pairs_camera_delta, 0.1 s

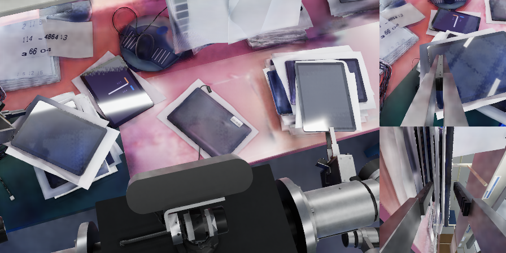R 425 22 1215, -2 -92 40, 0 -40 -92, 30. L -478 -39 1131, 39 -17 91, 80 56 -24, 0. Camera 1231, 0 -40 -92

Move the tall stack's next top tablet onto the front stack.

R: position x=+0 y=-24 z=+9 rotation rx=+0.0 ry=+0.2 rz=+0.3 grip=-6 | L: position x=+0 y=+2 z=+2 rotation rx=-0.4 ry=+0.0 rz=+0.2
